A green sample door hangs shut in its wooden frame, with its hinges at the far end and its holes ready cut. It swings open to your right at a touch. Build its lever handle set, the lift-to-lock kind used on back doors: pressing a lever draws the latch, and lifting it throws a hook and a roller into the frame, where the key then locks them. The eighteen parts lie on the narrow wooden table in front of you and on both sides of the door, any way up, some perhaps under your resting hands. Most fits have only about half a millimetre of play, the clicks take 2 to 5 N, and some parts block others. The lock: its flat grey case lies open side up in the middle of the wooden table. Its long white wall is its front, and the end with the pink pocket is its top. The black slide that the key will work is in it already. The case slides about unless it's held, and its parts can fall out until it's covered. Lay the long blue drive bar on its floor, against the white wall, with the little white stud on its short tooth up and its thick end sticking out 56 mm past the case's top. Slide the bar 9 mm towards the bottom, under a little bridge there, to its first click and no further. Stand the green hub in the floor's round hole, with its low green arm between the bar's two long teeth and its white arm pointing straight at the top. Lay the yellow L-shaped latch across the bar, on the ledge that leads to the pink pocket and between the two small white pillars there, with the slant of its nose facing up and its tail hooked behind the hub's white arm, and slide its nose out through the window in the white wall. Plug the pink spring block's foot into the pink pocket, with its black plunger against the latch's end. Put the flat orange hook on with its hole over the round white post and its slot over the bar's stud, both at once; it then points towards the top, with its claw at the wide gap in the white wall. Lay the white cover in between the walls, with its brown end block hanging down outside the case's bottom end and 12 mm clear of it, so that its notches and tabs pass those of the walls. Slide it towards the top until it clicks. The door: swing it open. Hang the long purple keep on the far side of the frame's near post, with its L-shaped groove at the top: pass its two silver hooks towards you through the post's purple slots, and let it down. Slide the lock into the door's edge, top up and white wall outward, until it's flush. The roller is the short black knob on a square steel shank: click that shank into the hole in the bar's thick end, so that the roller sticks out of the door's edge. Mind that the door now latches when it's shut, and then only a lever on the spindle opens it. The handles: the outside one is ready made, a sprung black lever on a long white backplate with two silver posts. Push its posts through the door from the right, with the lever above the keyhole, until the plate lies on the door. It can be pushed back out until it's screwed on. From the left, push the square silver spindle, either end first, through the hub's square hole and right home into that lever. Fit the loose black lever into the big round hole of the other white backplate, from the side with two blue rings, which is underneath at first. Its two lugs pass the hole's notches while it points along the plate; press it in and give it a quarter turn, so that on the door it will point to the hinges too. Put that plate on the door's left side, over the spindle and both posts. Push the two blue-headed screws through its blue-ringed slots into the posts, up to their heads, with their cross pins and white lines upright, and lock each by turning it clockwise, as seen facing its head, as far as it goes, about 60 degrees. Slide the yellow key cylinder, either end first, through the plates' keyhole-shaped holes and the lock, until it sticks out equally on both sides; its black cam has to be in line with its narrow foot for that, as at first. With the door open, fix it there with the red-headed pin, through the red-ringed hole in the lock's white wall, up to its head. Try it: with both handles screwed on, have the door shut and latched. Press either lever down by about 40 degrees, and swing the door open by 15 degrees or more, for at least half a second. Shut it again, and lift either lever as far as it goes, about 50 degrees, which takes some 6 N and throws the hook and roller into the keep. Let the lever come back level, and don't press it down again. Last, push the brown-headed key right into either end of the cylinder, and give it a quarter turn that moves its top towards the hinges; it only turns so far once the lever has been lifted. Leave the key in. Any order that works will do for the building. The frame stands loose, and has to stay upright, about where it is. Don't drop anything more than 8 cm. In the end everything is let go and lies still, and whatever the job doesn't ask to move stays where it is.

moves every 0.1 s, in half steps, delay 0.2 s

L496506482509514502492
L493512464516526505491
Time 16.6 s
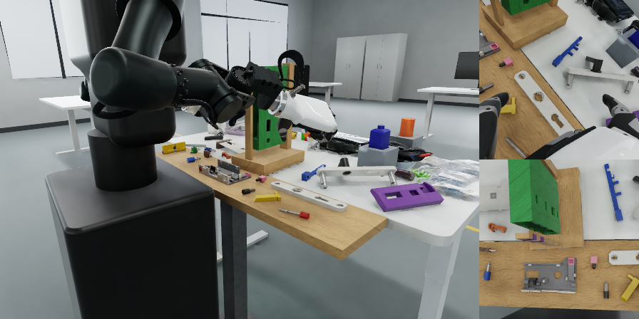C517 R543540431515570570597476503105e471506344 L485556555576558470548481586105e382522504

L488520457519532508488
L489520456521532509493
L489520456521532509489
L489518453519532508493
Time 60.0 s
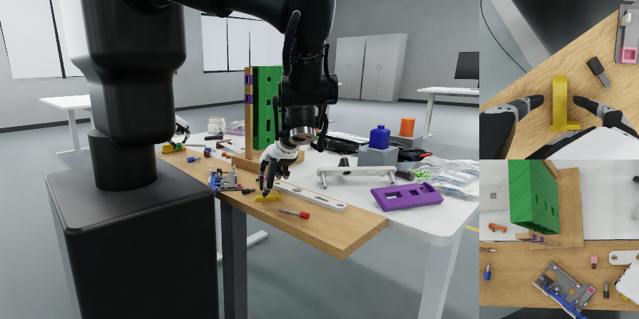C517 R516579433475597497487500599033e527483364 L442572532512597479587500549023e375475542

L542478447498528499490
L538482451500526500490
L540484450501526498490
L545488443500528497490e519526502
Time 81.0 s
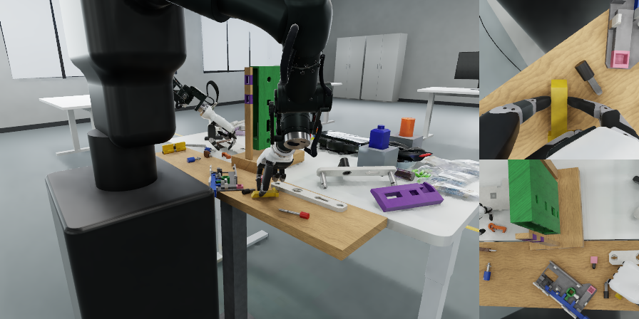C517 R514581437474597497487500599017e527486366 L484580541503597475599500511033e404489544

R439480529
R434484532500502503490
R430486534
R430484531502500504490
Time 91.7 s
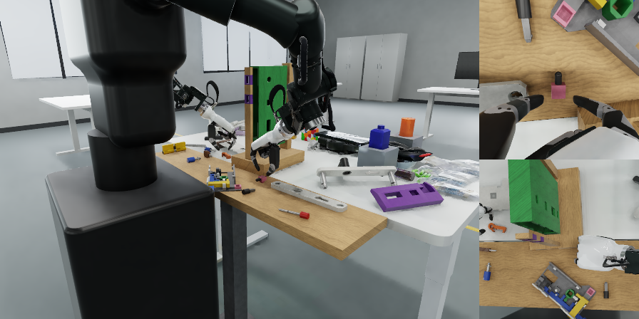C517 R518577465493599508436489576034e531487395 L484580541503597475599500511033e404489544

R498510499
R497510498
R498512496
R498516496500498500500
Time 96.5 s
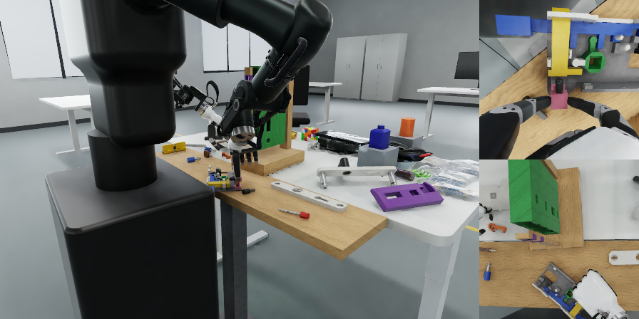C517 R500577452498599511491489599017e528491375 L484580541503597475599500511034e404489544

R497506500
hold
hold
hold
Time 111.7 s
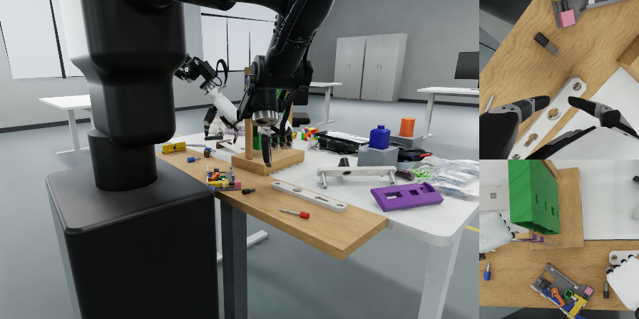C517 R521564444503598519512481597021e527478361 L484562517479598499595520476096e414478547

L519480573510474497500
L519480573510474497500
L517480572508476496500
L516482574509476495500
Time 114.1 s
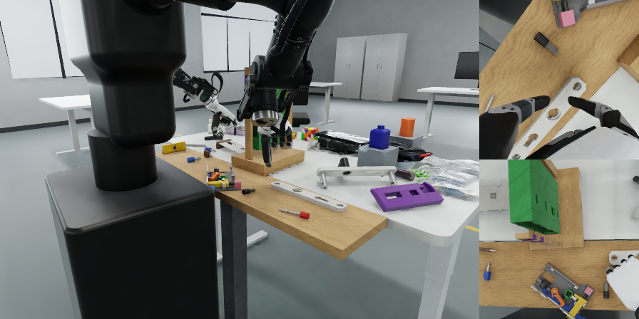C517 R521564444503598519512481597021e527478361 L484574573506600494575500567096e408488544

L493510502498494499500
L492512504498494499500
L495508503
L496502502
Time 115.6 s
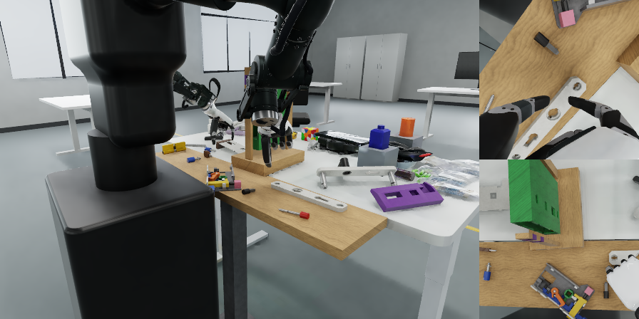C517 R521564444503598519512481597021e527478361 L482579573508599492570500571096e408492543

L500514500
L498510499
hold
hold
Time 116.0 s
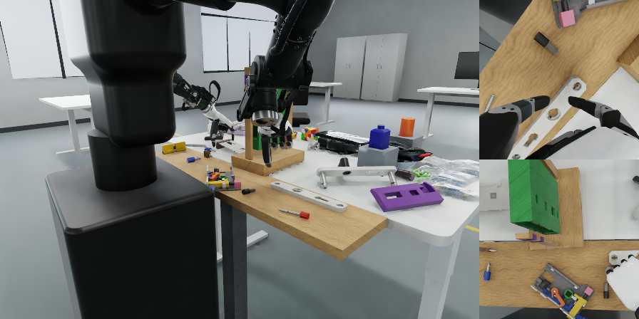C517 R521564444503598519512481597021e527478361 L482581573508599492570500571096e409493542

hold
hold
L500500500501498498460
L500500500501498498460
L500500500500500500460
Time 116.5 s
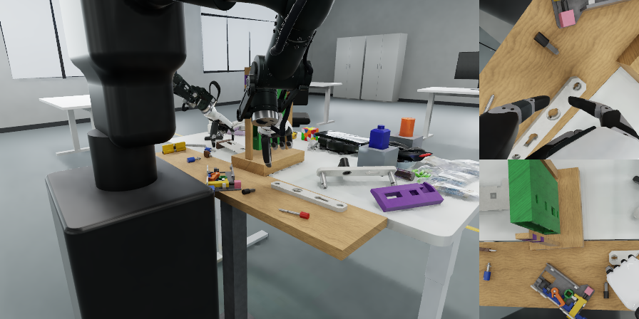C517 R521564444503598519512481597021e527478361 L482581573508599493570500571089e409493542

L500500500500500500460
L500500500500500500460
L500500500500500500460
hold
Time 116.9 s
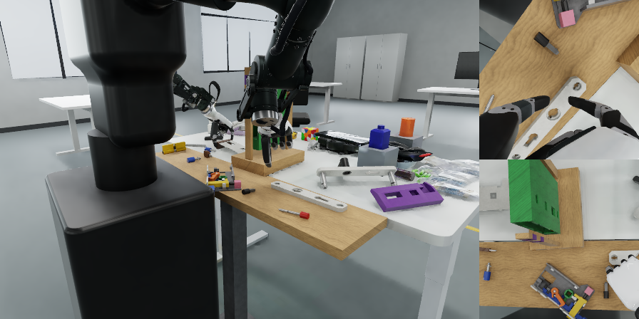C517 R521564444503598519512481597021e527478361 L482582573508599493570499571081e408493542

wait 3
L495468496500502500490
L492436491500504500490
L478422467504516501490
L460428438505530504490
L461450426501530506490
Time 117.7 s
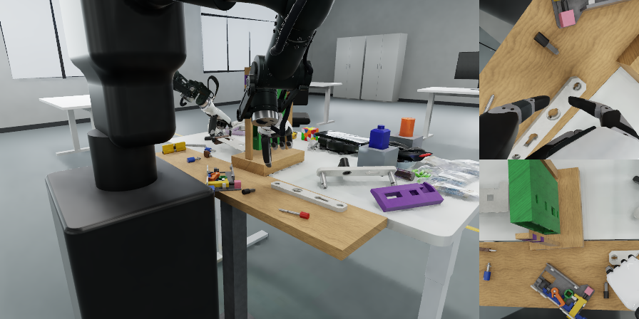C517 R521564444503598519512481597021e527478361 L480574571507600493572500569081e404489544

L474462436500524503490
L481468437502522501490
L487478462502512501490
L495482458500512500490
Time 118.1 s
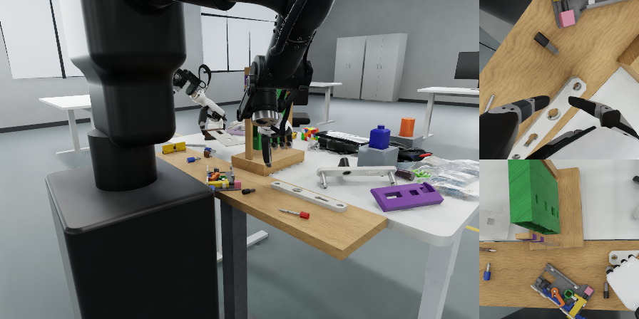C517 R521564444503598519512481597021e527478361 L473565557502600493584502554081e395480547

L496478446501518498490
L496476431500522497490
L498484458500512497490
L503486457498512496490
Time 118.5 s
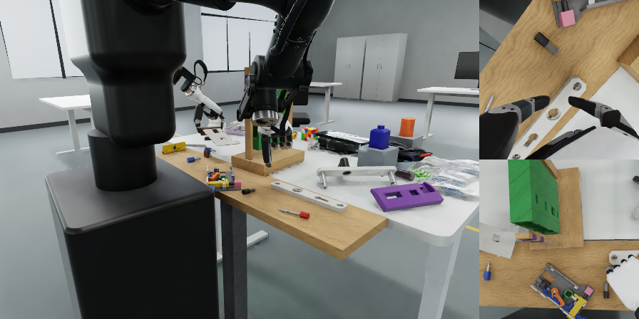C517 R521564444503598519512481597021e527478361 L471561546501600493590502544081e392477547

L509484443498516493490
L510484429496518492490
L506490454497510495490
L513492454496510492490
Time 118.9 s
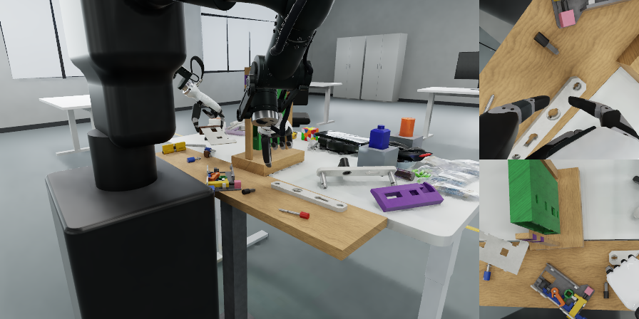C517 R521564444503598519512481597021e527478361 L472558536504600492594499534081e391477547

L523488445496512486490
L524488430493514487490
L515492456496508492490
L519500456495506491490
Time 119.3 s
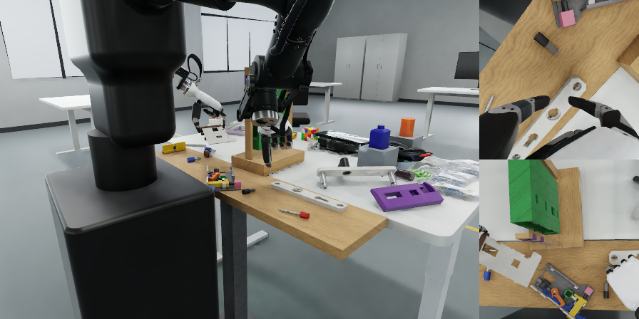C517 R521564444503598519512481597021e527478361 L475556525510599488596493525081e392479547

L529504447493508487490e509544489
L534508435490510487490e512552484
L519506459493504492490
L514520463496504499490
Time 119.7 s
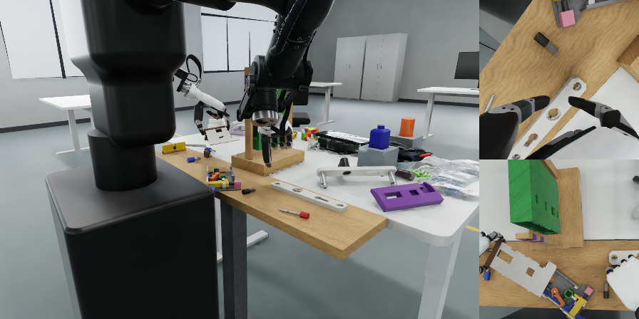C517 R521564444503598519512481597021e527478361 L480556514517597484597486520081e395485545

L515534456495504503490
L515544443492506507490
L510528465496504505490e507542478
L502530468498504509490e503542477
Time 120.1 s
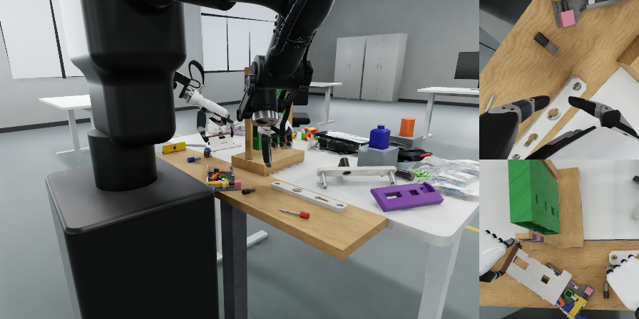C517 R521564444503598519512481597021e527478361 L484561505516596479598487517081e398492543

L499536466496504512490
L498536463496504512490
L498530473497504510490
L499522479497502508490e500526480
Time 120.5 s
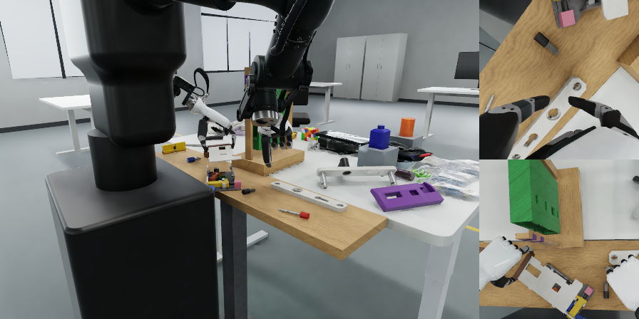C517 R521564444503598519512481597021e527478361 L484568497509597476599494513081e401500539

L500518490e490528480
L501520496
L498520499
L501514498502500501490
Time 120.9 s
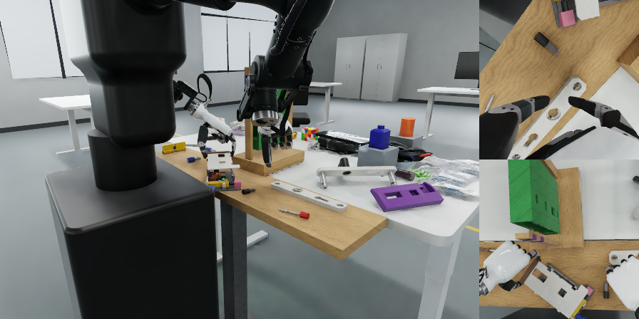C517 R521564444503598519512481597021e527478361 L484572494504597474599499512081e402504535

L500514497
L500514500e485520480
L500514500e479524478
L498512499
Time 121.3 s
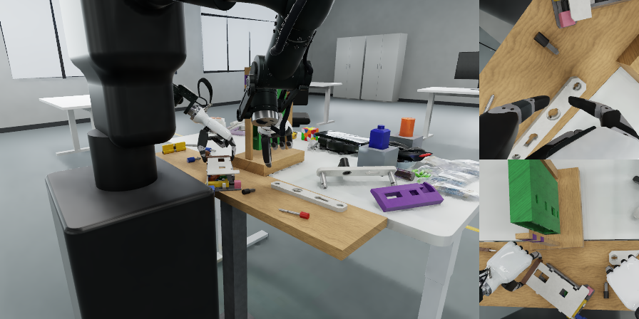C517 R521564444503598519512481597022e527478361 L484576493504597476599499511081e402506533

L500504500
hold
hold
hold
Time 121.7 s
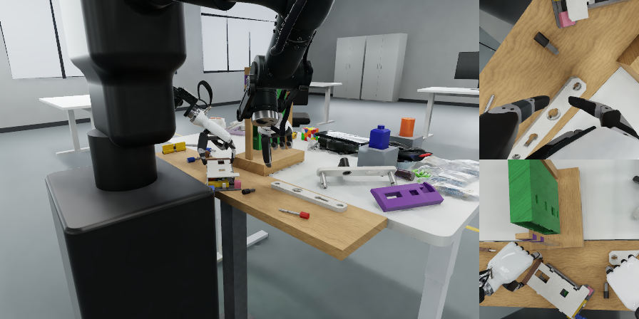C517 R521564444503598519512481597022e527478361 L483577493503597475599500512081e400509531

L503504502
L503510502
L503514502
L500510500e488514486
L500508500e484516482
L498508499
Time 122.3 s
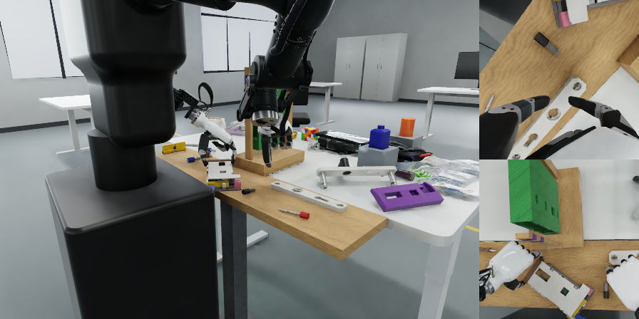C517 R521564444503598519512481597022e527478361 L484579493504597475599499512081e400509531

L499508502
L499506502
L500506500
L500506500e488514483
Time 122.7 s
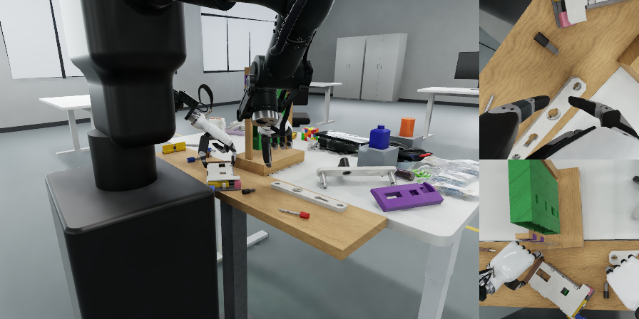C517 R521564444503598519512481597022e527478361 L484580493503597475599500512081e399511528

L500506500e485514480
L497504500
hold
hold
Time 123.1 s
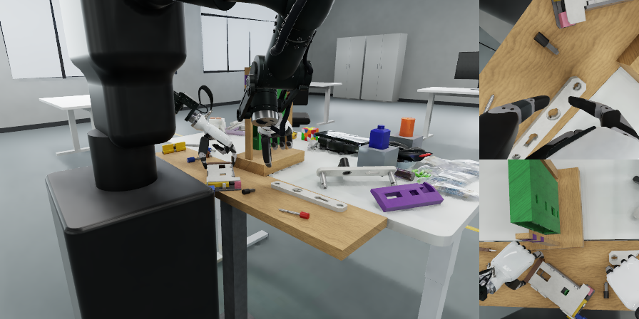C517 R521564444503598519512481597022e527478361 L484581493504597475599499512081e397513526

hold
R489494504497508513500
R479490511495516526500
R474484517495518529500
R472486519493518528500
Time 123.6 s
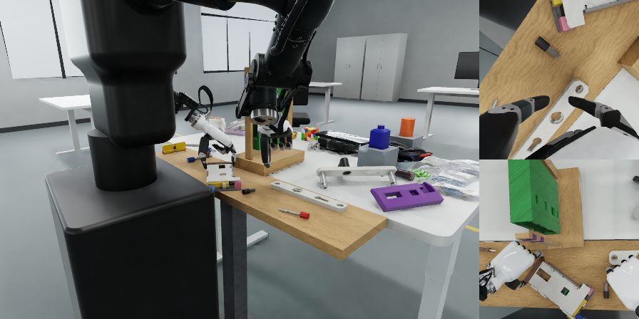C517 R520564444497599517518484597022e527478361 L484581493504597475599499512081e397513526

R471486518493518528500
R471486518493518528500
R470488515492518529500
R469490514491518528500
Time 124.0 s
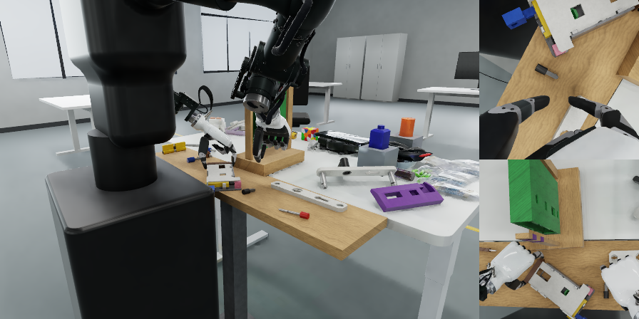C517 R513561447476596513536497593022e528478363 L484581493504597475599499512081e397513526

R470492512489518527500e498516509
R467494512489518527500e498520509
R462504506488520529500
R464502507486518527500
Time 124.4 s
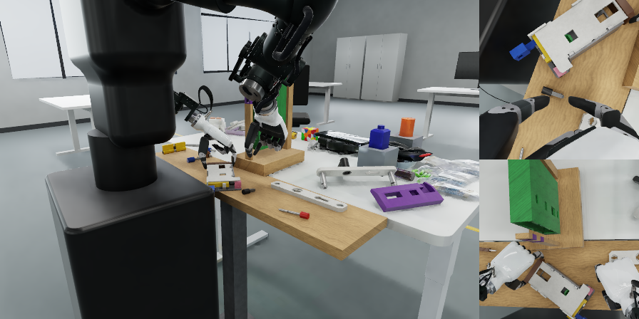C517 R509559450461591511547510588022e528480365 L484581493504597475599499512081e397513526

R467502507485518526500
R469502506486520524500
R471504505484520523500
R472506503483520522500e511502531
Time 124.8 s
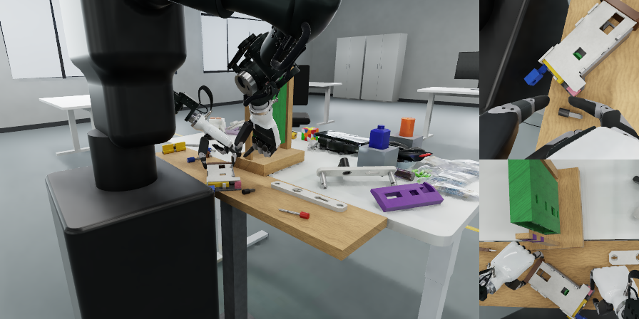C517 R502560450444583508556530578022e529483368 L484581493504597475599499512081e397513526

R473508502481520521500e524478550
R481504505484522518500
R490500510484522513500
R485506503480522515500e520466562
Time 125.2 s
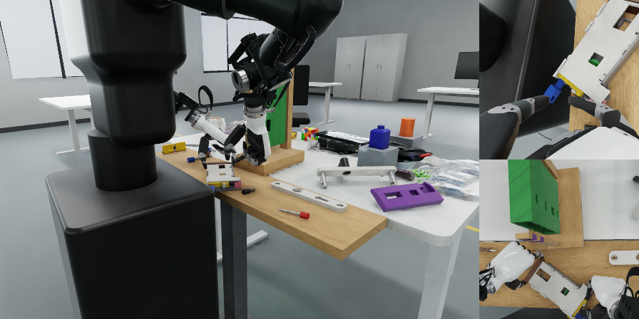C517 R495562449432573507560550562022e531482375 L484581493504597475599499512081e397513526

R489506507480522512500
R491508508481522511500
R489516501481522511500
R488520499480524510500
